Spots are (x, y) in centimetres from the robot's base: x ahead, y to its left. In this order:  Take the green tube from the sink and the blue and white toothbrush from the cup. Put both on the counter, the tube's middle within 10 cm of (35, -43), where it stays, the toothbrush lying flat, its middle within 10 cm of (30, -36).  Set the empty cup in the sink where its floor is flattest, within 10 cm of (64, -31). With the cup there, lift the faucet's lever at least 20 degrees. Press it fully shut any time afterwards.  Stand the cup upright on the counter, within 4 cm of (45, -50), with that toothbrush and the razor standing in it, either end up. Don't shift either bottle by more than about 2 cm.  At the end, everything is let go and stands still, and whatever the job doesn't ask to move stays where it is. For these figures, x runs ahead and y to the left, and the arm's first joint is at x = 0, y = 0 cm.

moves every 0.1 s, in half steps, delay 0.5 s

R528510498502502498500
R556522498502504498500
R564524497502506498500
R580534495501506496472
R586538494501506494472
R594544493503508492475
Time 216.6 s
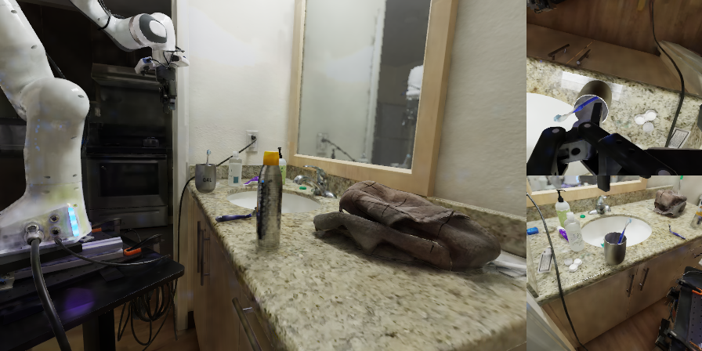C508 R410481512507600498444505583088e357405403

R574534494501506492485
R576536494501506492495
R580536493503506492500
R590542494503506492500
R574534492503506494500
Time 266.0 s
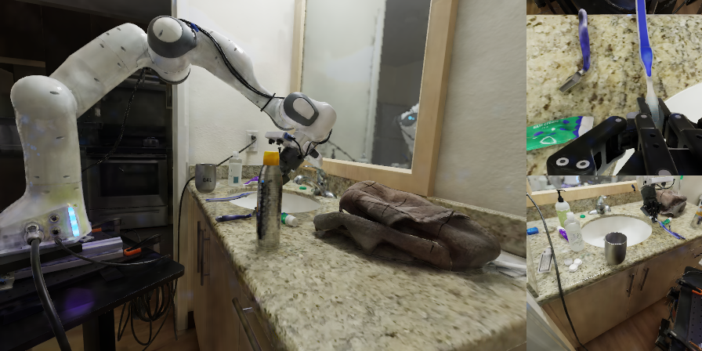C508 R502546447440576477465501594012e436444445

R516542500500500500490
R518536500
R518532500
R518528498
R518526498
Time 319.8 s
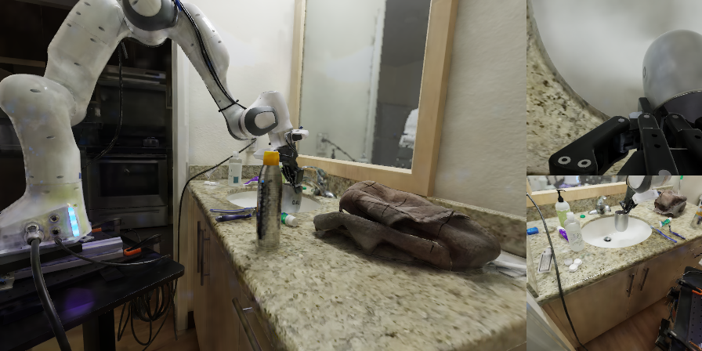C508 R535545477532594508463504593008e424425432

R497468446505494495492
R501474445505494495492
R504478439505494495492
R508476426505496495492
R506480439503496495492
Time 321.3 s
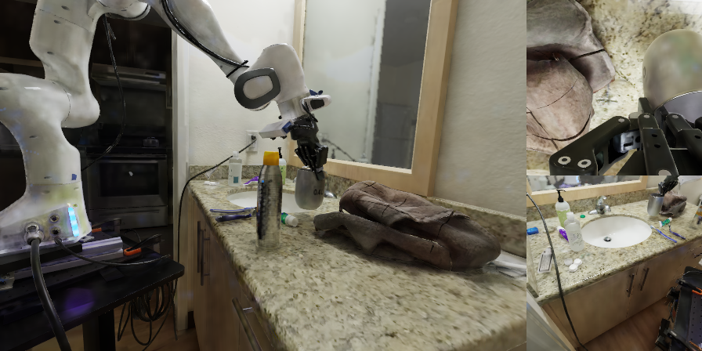C508 R543527428538592510463505593008e415416414

R514520500503498492492
R514520500503498492492
R512522498503498492492
R512516498503498492492
R510510501503496492492
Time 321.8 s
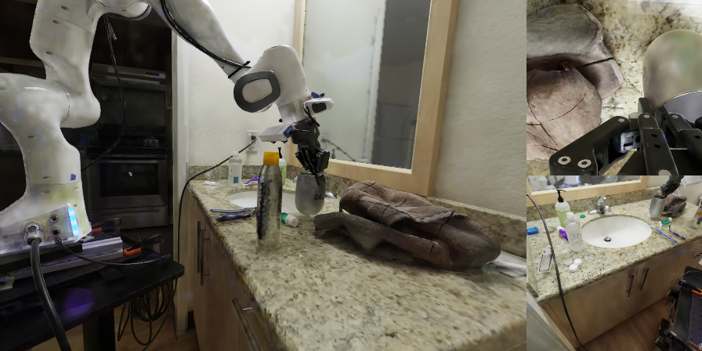C508 R543530425537592511462504592008e417417412

R510504501503496494492
R508502499503498494492
R508502499503498494492
R508502499503498494492
R508502497503498494492
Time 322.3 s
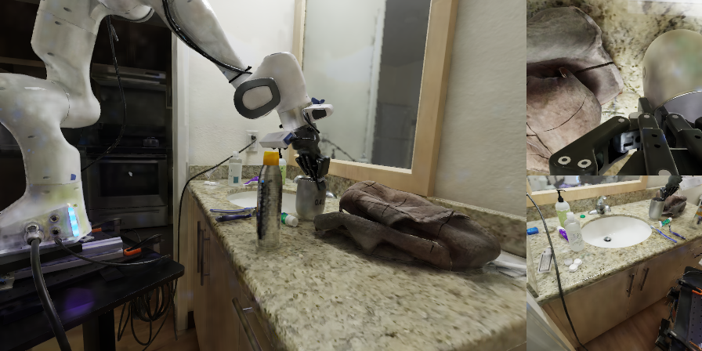C508 R543533425538592511462504593008e419418412

R504502497
hold
hold
hold
hold
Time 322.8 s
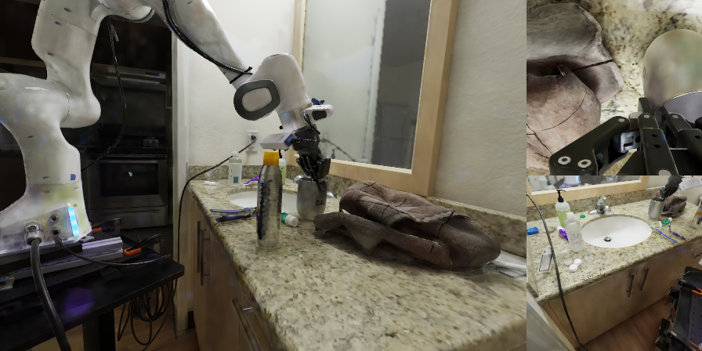C508 R544534425539591512462504592008e419418412

hold
hold
hold
hold
hold
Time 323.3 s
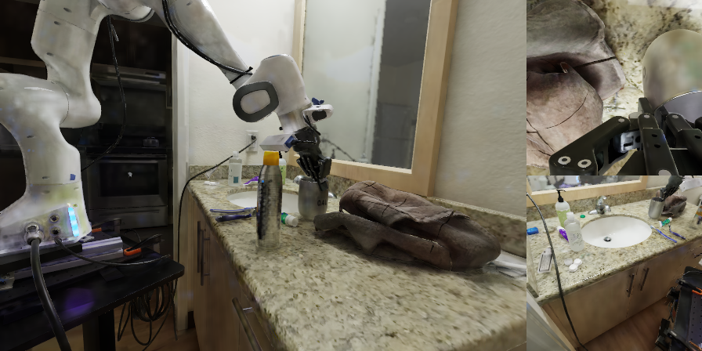C508 R545534425541590513461504592008e419418411

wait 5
R498502500500500502536
R498502500500500502536
R498502500500500502535
R502498500500500500525
R506494499500500500516
R506494499500500500506
R506494499
R506494499
R506494499
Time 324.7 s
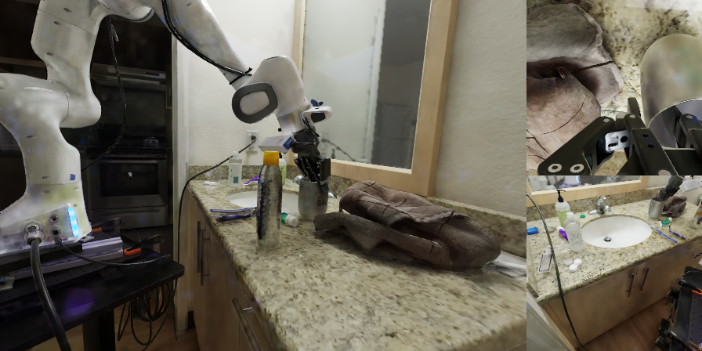C508 R544535425540591513461504592028e419418411

R504496499
hold
hold
hold
R483472496
R468444490
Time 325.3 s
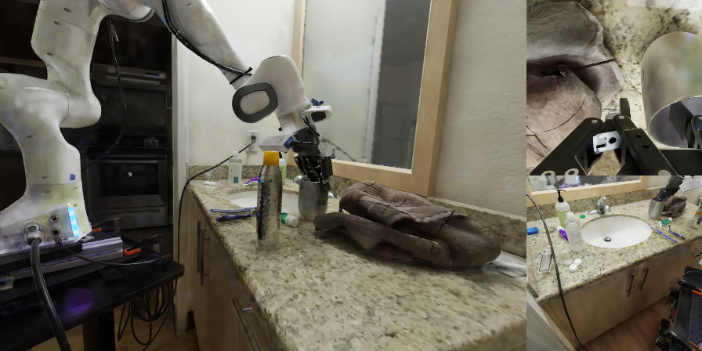C508 R544534425541590513461504592044e419418411

R440442486502500500500
R411448484504498497500
R385464484506496497500
R401482485
R399496484502496500500
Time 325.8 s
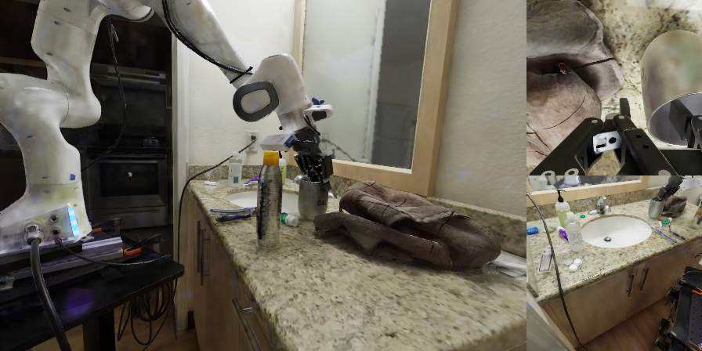C508 R544533425540591513461504592044e418418411

R397506484502496498500
R388512481504496497500
R408508480
R408508474499498496500
R404510475499498496500
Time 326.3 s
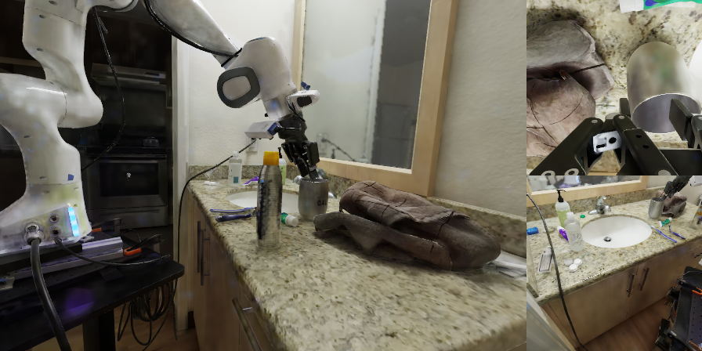C508 R534525424541590518460499592044e407411412

R393514472501498496500
R412510474
R407512472499498496500
R403512473501496496500
R393518470504496497500
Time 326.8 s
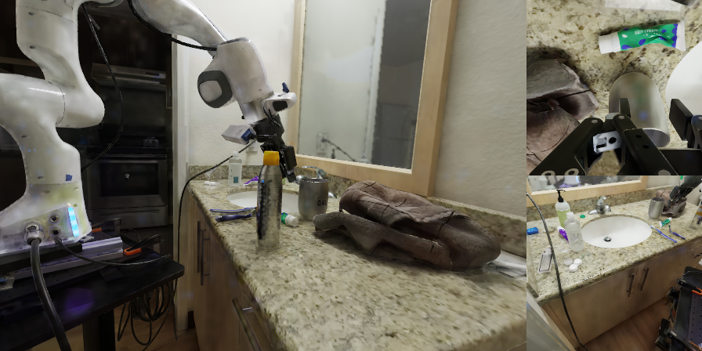C508 R519528423540588524458494591044e399408414

R413512470
R411512468502498498500
R407514468502498498500
R394520466504498497500
R413516470
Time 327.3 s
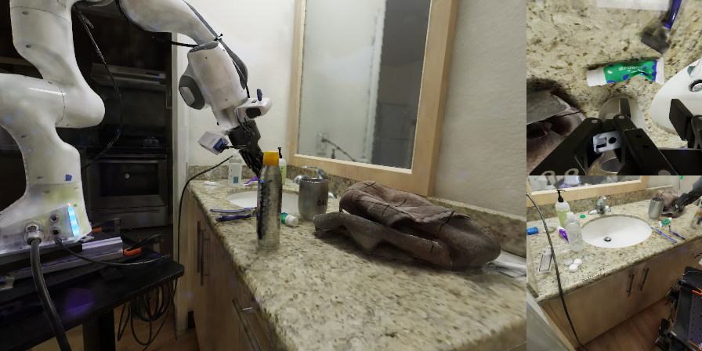C508 R505531421542586529456491590044e391405416

R415518471502498498500
R420518477501498496500
R420522477
R426520478502498498500
R437516480
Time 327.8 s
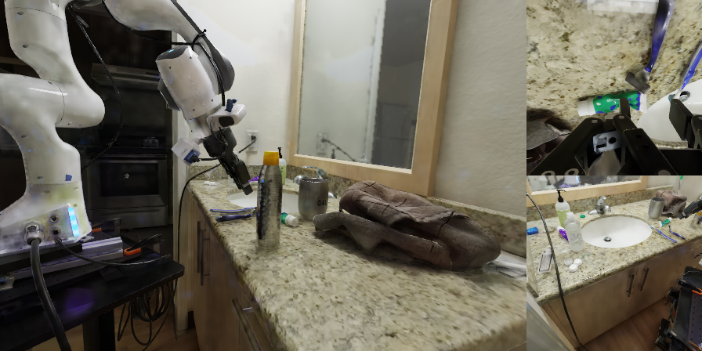C508 R491535418541585534454487588044e384404418

R453516484
R466518487
R474520489
R477522491
R479526493498502500500
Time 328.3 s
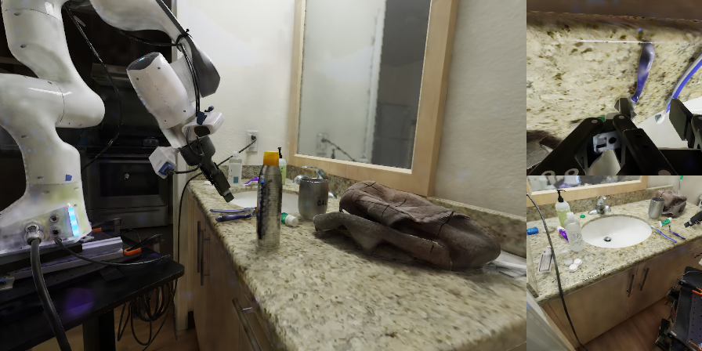C508 R480540416542583537452485587044e379403419

R479530493
R479534495
R481528493
R483524492
R484518490
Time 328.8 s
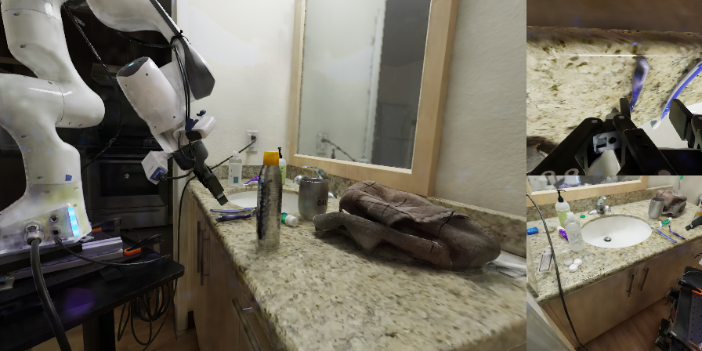C508 R478541416543582538452485586044e379403418

R486514490
R488512487
R488512487
R488512487
R488510489
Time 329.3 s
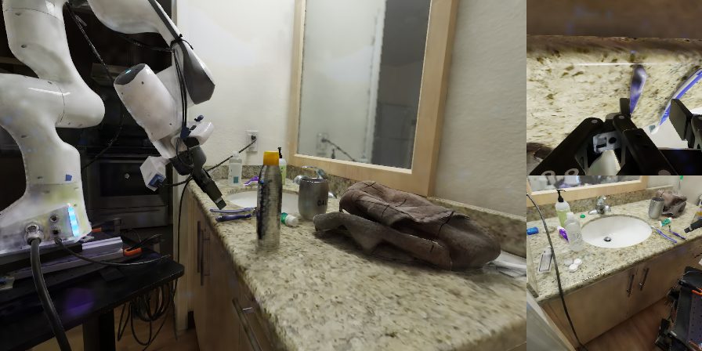C508 R477544416543581539452484586044e381403418

R491506493
R495502497
hold
hold
hold
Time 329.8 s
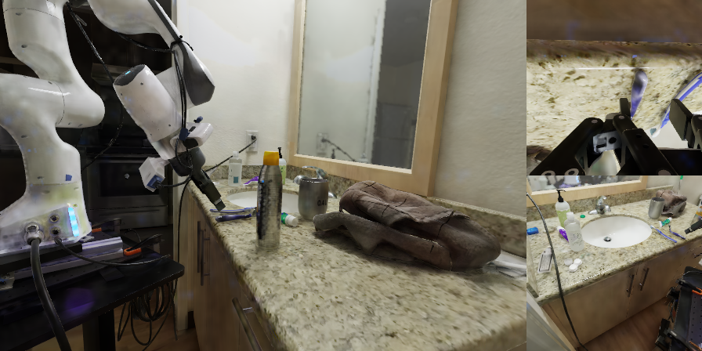C508 R476545416543582539452484586044e382404417

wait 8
R507512505
R511522509
R514530510
R513532508
R519532507
R521530507
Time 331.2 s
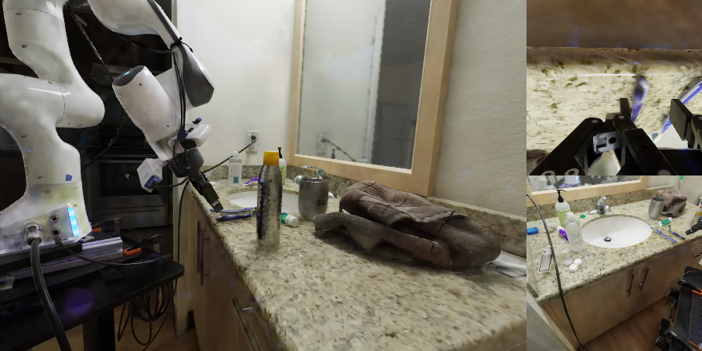C508 R475546415542583537453485587044e382404417

R521528507500502502500
R521528507
R521528507
R519528509
R517522508
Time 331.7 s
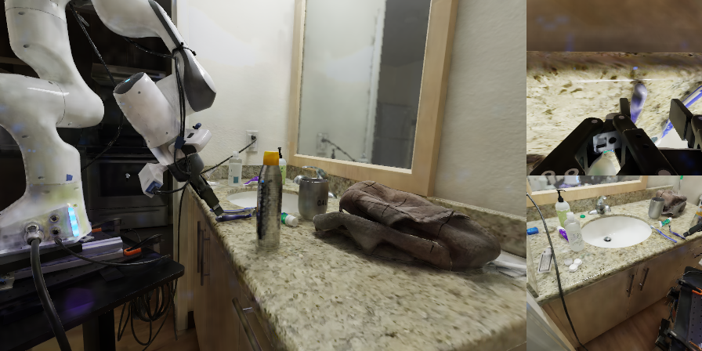C508 R475548416543582537453486587044e385404416

R515518506
R514512502
R512510502
R512508502
R510508503
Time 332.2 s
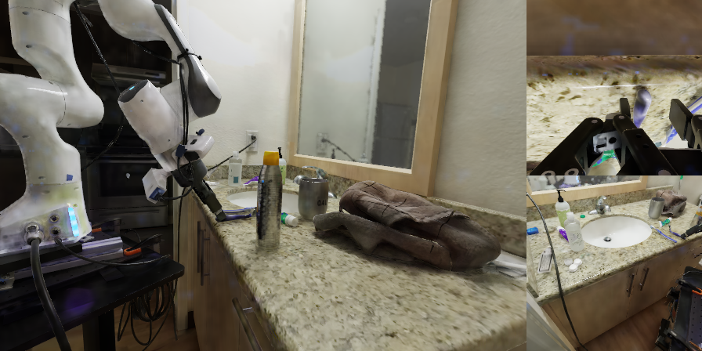C508 R477552418544582537454485588044e390405415

R510508503
R506508501
R504506499
hold
hold
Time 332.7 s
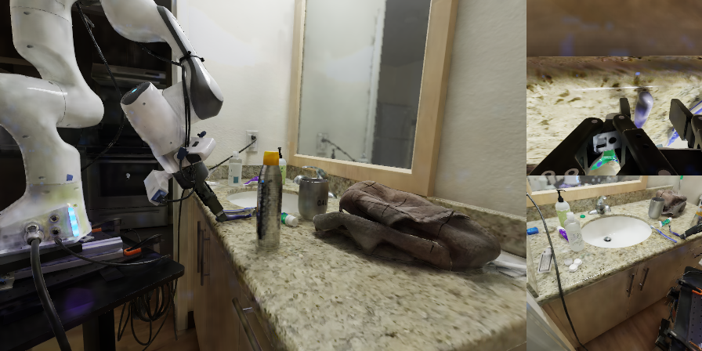C508 R478553418543582537454485587044e392405414

R497500496
R497500496
R497500496
hold
hold
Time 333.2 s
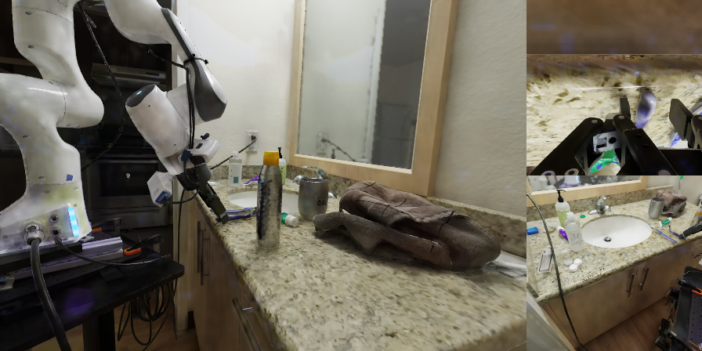C508 R479554419543583537454485587044e394406414

hold
hold
hold
hold
R496500503500500500460
R496500501500500500460
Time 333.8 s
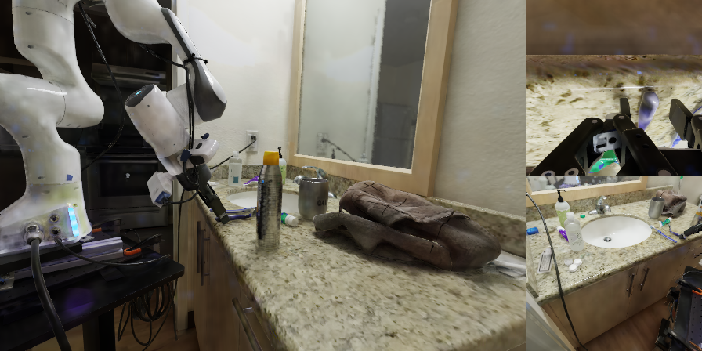C508 R479554418543583537454485587044e394406414

R496500503500500500460
R496500503500500500470
R496498503500500500480
R498498502500500500486
R498498502500500500486
R498498502500500500486
hold
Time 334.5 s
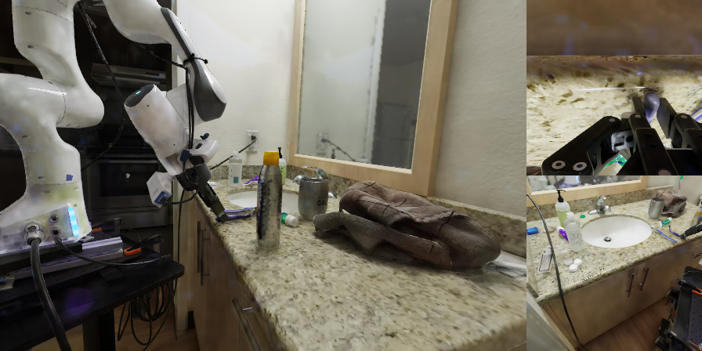C508 R479554418543583536454485588017e394406414

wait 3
R504466501
R510434503498498500490
R538396501492496499490
R563368503486494500490
R583358505480492499490
R598358505476492499490
R607366501474492500490
R613374497474494500490
R616382494470490504490
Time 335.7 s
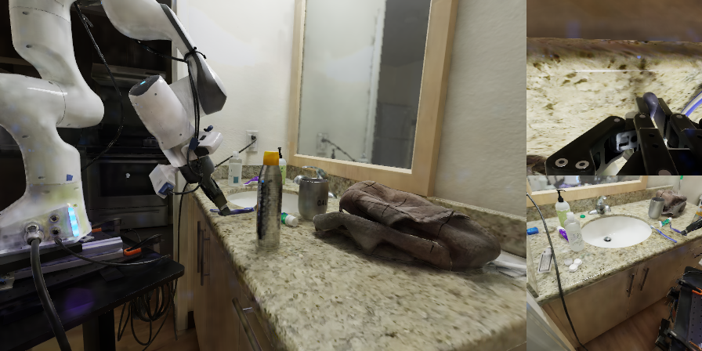C508 R480550417542583536453486587014e391405415

R616388492469488508490
R608400493466484515490
R604412494464482519490
R596432493463480523490
R590444492461480526490
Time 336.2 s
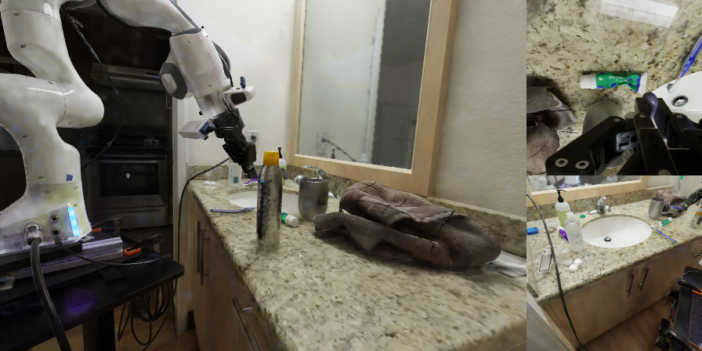C508 R498523420540588525445501583014e379403420

R583456491461480526490
R579462489463482525490
R573468490463482525490
R569470490463482527490
R566474493461482528490
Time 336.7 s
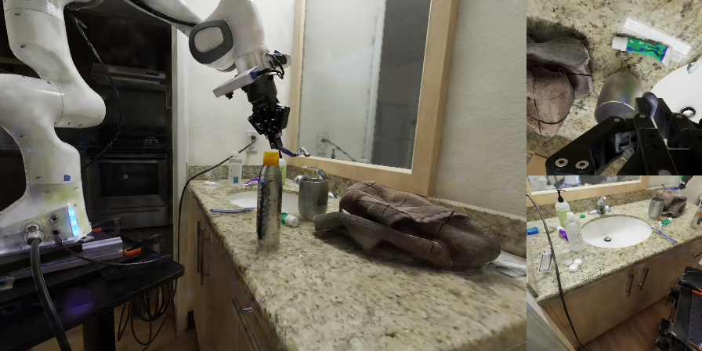C508 R513505422529595507432515572014e383404420

R564476495461482526490
R562482496461482526490
R560484494461482526490
R557486492459482526490
R557488492459482526490
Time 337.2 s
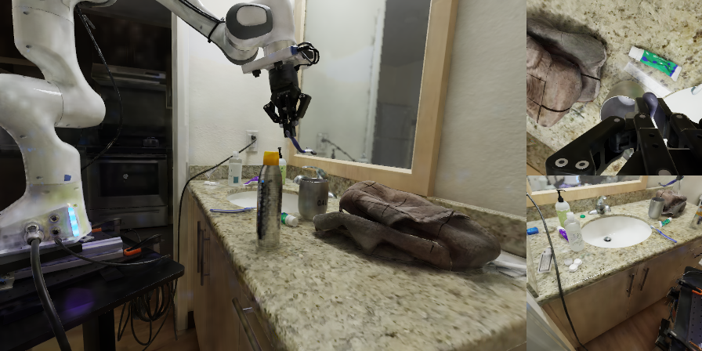C508 R520499423515598489419519556014e395406416

R557488492459480526490
R557490490461480526490
R555490490459480526490
R555492488459480526490
R555492490459480526490
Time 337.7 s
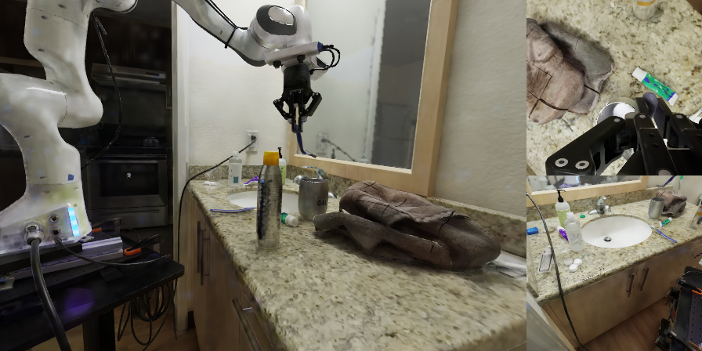C508 R525495426501593464408514535014e411413416

R553494491459480526490
R553496493459480524490
R552500493459480524490
R543500490468488515490
R537504487477494509490
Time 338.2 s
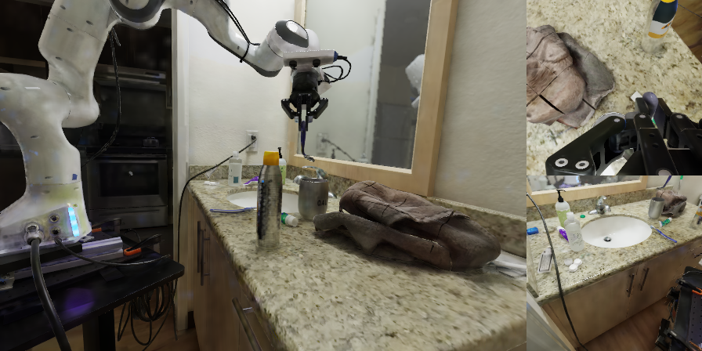C508 R529494428494583444402505518014e424422421

R530504484482498504490
R528502480484498502490
R526504480484498500490
R524504483484500500490
R522500483486502498490
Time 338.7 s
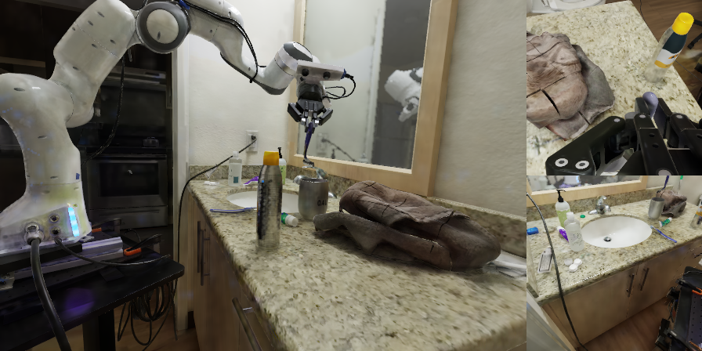C508 R534495430492566426401489502014e434434431

R522496483488502498490
R522492481489502495490
R520490481489504495490
R520488481489504495490
R520490481489504495490
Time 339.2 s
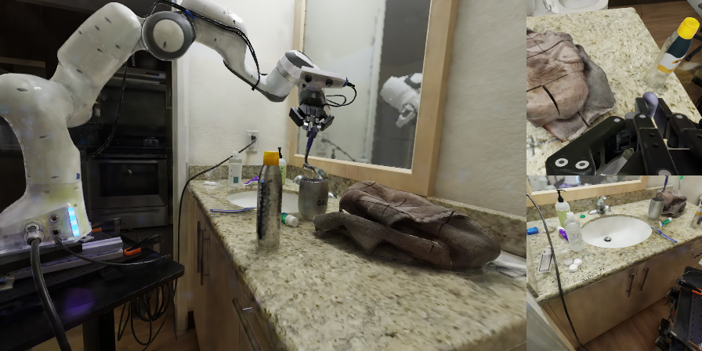C508 R535497430491563423401485499014e436438433

R516494488494502497490
R511498492
R506498497
R502496500
hold
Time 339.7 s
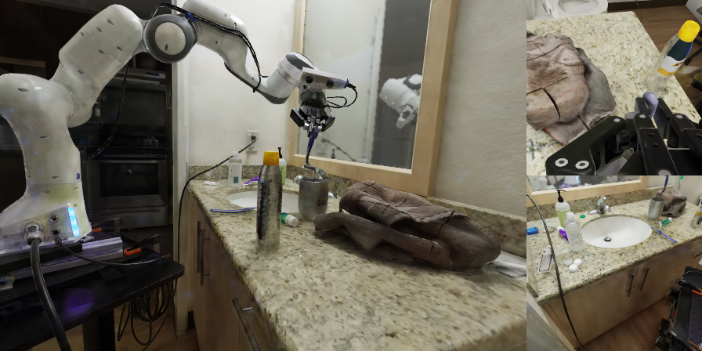C508 R536497429491561421401485499014e437439434

hold
hold
hold
hold
hold
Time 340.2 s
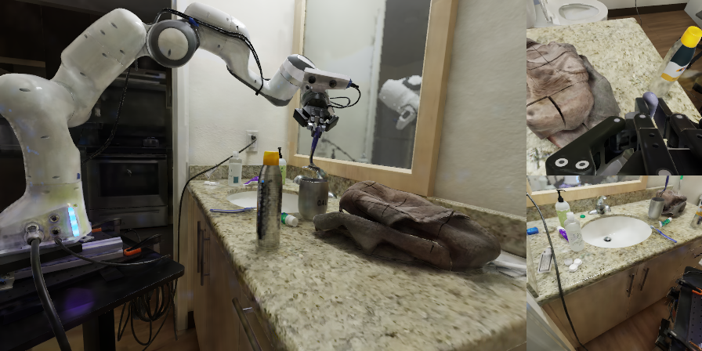C508 R538497428491559420401486500014e438442435

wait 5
R498530498
R498560498
R500588498
R502606498
R502586498
R502578500503504494490
R502568500503504494490
R502564502505502493490
R500554502505502493490
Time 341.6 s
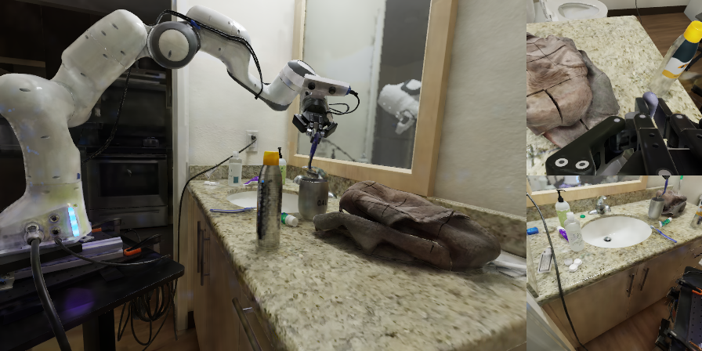C508 R538503428491558419401484499014e439443435

R500548502505502493490
R500542502505504495490
R500540502505504495490
R500538502505504495490
R503538504505504493490
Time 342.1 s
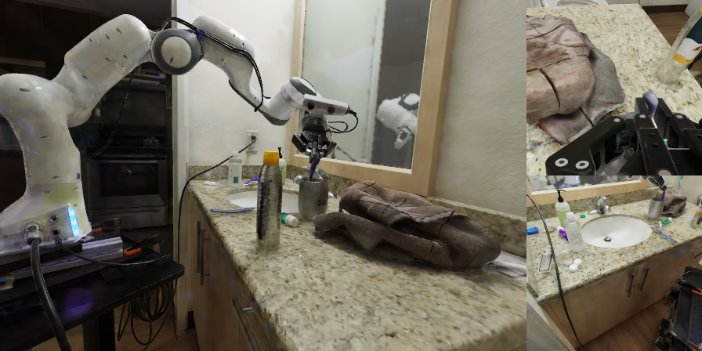C508 R538516428491557418401484500014e441446435

R501536504505504493490
R501534504505504493490
R501530504505502495490
R501524504505502495490
R500520502505502495490
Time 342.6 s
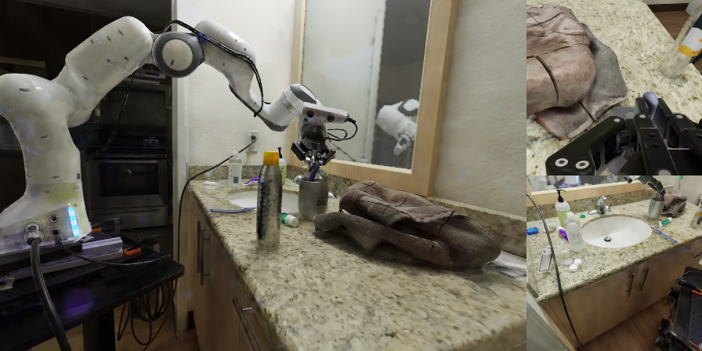C508 R538521428491557418401484499014e442448435

R500516502505504493490
R500516502505504493490
R500516502505504493490
R501516504505502495490
R498514502504502497490
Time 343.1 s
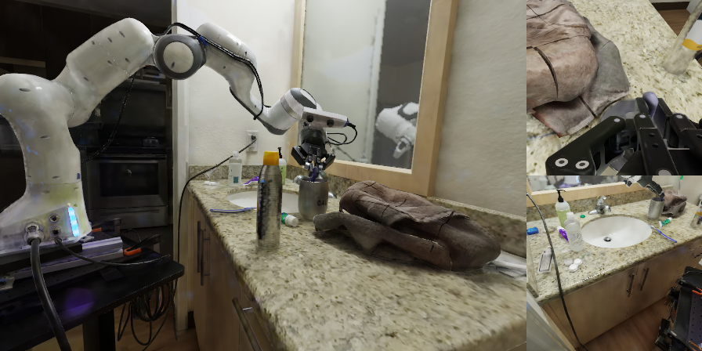C508 R538524428491557418401484499014e442449435

R496508503
R496504503
hold
hold
hold
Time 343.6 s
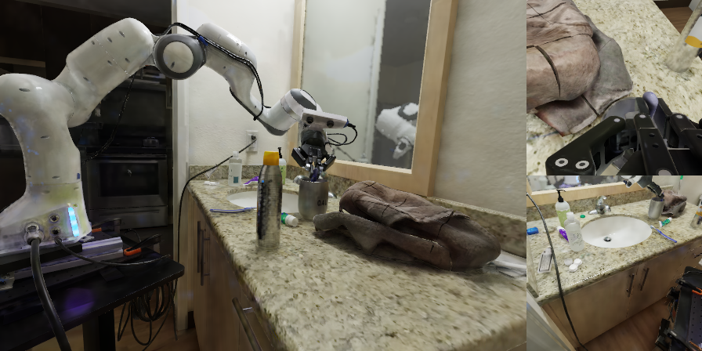C508 R538525428492558419401485500014e442449435

hold
hold
hold
hold
hold
